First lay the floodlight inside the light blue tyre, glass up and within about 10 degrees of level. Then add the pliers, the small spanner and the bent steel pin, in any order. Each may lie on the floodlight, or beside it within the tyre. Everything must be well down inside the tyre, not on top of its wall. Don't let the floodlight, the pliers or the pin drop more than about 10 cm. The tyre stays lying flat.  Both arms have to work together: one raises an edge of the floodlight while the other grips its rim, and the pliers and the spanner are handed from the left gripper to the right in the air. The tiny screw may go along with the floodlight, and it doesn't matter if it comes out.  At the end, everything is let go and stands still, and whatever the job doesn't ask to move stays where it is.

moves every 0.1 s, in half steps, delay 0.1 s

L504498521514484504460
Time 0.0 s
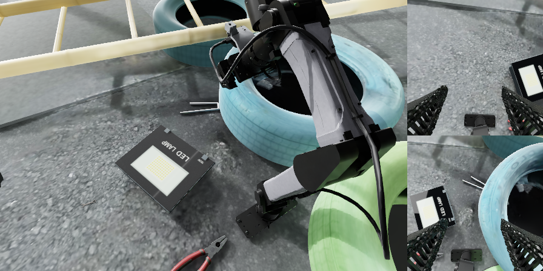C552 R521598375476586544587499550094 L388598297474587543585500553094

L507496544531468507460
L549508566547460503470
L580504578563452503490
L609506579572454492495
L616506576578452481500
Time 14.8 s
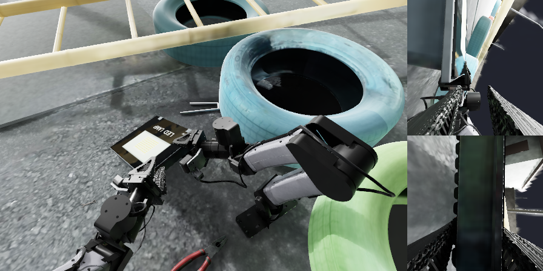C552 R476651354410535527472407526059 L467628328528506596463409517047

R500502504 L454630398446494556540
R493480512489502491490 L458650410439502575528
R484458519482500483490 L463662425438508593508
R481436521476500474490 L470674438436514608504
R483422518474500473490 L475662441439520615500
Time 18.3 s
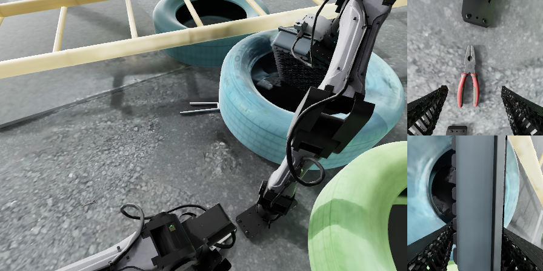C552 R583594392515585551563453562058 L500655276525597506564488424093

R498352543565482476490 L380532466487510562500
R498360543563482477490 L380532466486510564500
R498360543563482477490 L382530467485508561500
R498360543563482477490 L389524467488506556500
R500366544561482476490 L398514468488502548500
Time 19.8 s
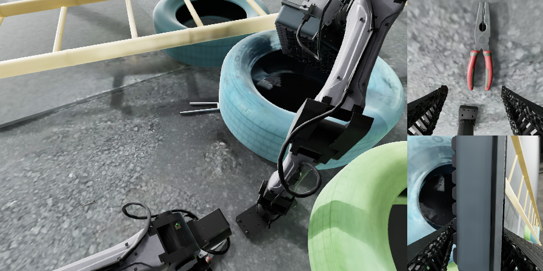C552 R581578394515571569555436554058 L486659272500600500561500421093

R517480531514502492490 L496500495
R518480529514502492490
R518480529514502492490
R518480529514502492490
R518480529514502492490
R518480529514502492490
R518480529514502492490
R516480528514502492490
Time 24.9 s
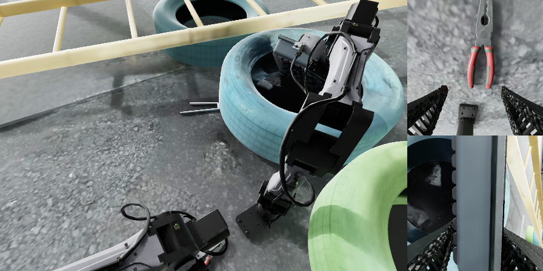C552 R588607401516572568553436555058 L485661271500600500562500421093

R561556573527500481490 L530562488505500491500
R551566556522502483490 L512558491500500500500
R537564540518502485490 L493558489497500510500
R523550528517500487490 L493542489497500510500
R520536526520500486490 L498526492499500506500
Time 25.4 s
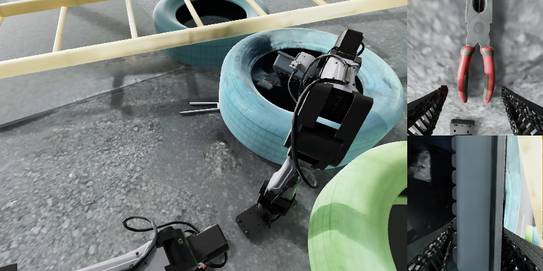C552 R593629406517571568552435555058 L485671268500600500562500421093

R519520527520500486490 L505514496
R519510527520500486490 L504512498
R515508523516500489490 L502512497
R509522512510500492490 L500512496
R507518509506500494490 L499510497
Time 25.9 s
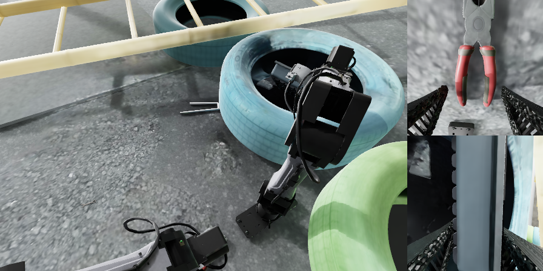C552 R594636407518568571551432553058 L486672268501600500562500421093

R505514508505500496490 L498506499
R506512506
R504512505
R504512505
R504512505
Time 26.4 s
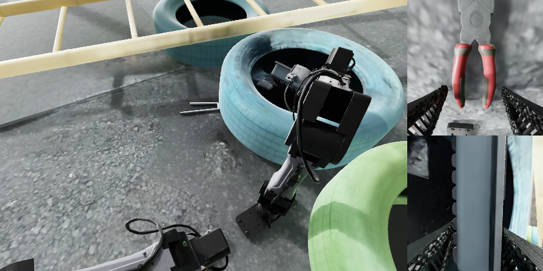C552 R594636408518568571551431552058 L486673267499600499562500421093

R504510505
R504508505
R505506503
R503506502
R503506502
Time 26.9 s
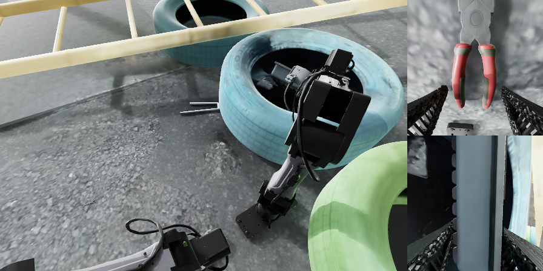C552 R594637408518566572550430551058 L486673267499600499562500421093

R503504502
R502504501
R502504501
R503504499
R504504500
R503502499
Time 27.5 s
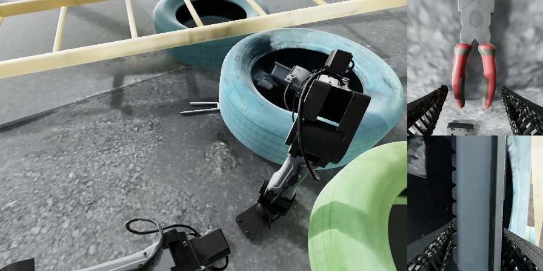C552 R594637408518566573550430551058 L486673267499600499562500421093

hold
R504502498
R504502498
R504502498
hold
R499512490495504501536 L490500494497500505460
R496520484488504505536 L478500489494500510460
R490532471475508511530 L474470485491502511460
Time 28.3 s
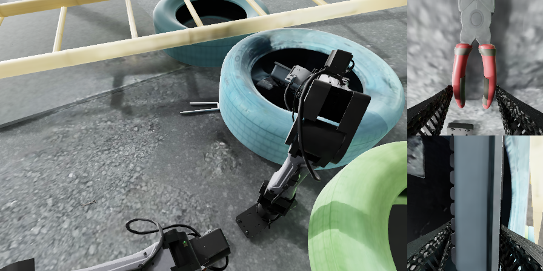C552 R595635410520564575548427549093 L486673268499600499562500421063

R480552451458512519500 L472440481490502513460
R477556445448516525500 L492406493491502492460
R470558440441516528500 L530380513494500464460
R464560435439516529500 L552370550499494423490
R458564426436514529500 L555372579501488396490
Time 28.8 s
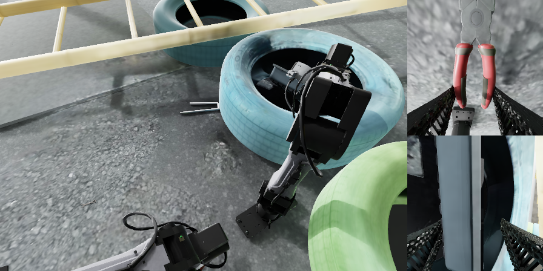C552 R596636409521572566555435553094 L485662269505600495564493423063

R454564421432512529500 L535372602510486381490
R450560419431512531500 L525372610523490372490
R450554417430512528500 L512360617544498370490
R447548413430510528500 L507342625568504370490
R445544409430508528500 L494324631598512379490
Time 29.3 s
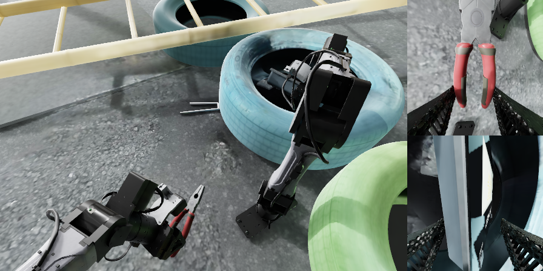C552 R592638407517586549563453562094 L478648291560579512569456442063

R445540405429508530500 L480308632621518390490
R447534406429506530500 L465304618642524414490
R448528407430504528500 L452300604654528436490
R458528422439502524500 L452320581652528463490
R466522436448502520500 L444342567645526479490
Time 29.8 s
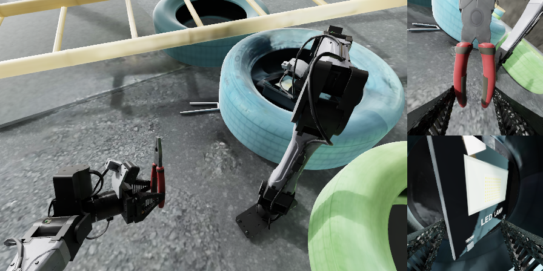C552 R588639405509595530568472568094 L468631314582531547556463426063

R463524425449502519500 L443384552615518487490
R459526415451502520500 L447414543590512493490
R454506405449500519500 L462426521574512497490
R454482401449500519500 L483430501559512502490
R458458406452498518500 L503424483551516505490
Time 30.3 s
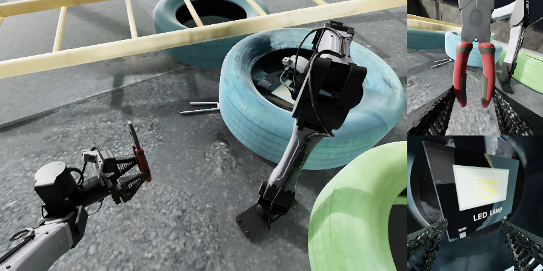C552 R589633408509595531569472567094 L458628325582509556556481420063

R455460396448498520500 L508428479545518506490
R464456409459498515500 L508440479538514506490
R474450422472498509500 L506448482534512506490
R482450429481498505500 L504454486529510506490
R488454435487498502500 L502460489525506505490
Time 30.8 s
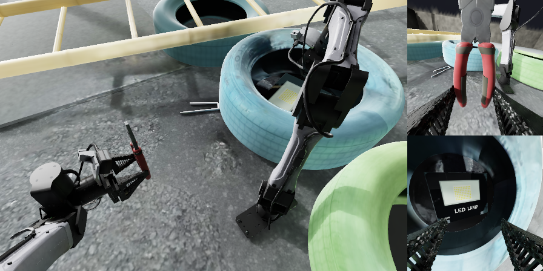C552 R591610413515588546566457561094 L460623323586504551551490415063

R481482426478498506500 L500468493520502505490
R481496419474498508500 L499476497514500504490
R477512417469498509500 L499486502508498502490
R472526414465498512500 L497496505
R469536414461498514500 L496500507
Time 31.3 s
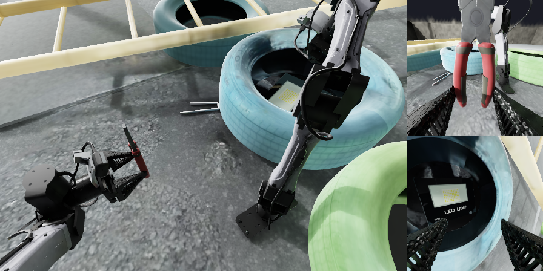C552 R593601414519583553565449556094 L460619322587501549549499413063

R469540414461498514500 L496500507
R469540414461498514500 L496500507
R468544413461498514500 L496500507
R468544413460498516500 L496500507
R467548418460498516500 L497500505
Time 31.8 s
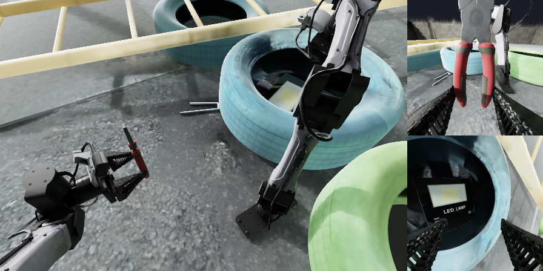C552 R593599413520582554564447556094 L460619322587501549549499413063

R469554426459498518500 L499500506
R471554436462500517500 L500500504
R474548442466500515500
R477542452471500513500
R480536460475500511500
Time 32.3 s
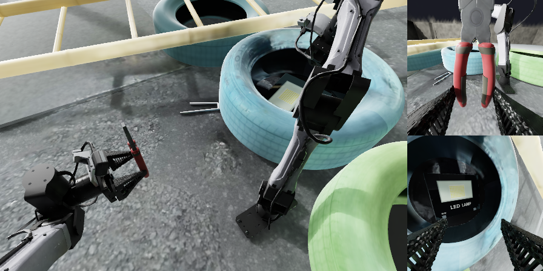C552 R591601408517586548565454560094 L459619322587501550550498413063

R484530467480500509500
R488524474484500507500
R490520482487500506500
R494512490492500505500
R498506496
